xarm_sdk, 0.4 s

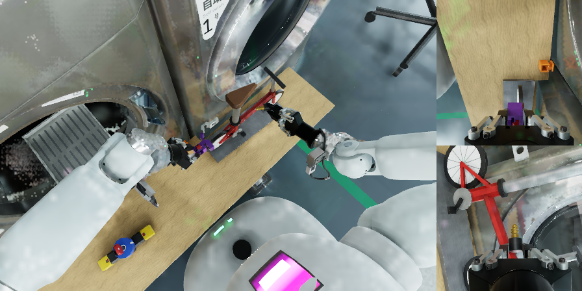R 379 -365 406, 95 3 -31, 31 -16 94, 25. L 415 -81 434, -2 -48 -88, 100 -3 0, 25. Camera 203 13 1180, 23 -20 -95, -66 -75 0
right.set_servo_cartesian([379.1, -365.1, 406.1, 108.1, -9.6, 88.9])
right.set_gripper_position(215)
left.set_servo_cartesian([414.8, -81.0, 433.6, -179.8, 28.5, 88.6])
left.set_gripper_position(219)

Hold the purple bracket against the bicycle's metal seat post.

right.set_servo_cartesian([380.9, -366.2, 407.9, 107.7, -9.5, 89.0])
right.set_gripper_position(67)
left.set_servo_cartesian([416.2, -99.7, 434.4, -180.0, 28.6, 88.5])
left.set_gripper_position(83)
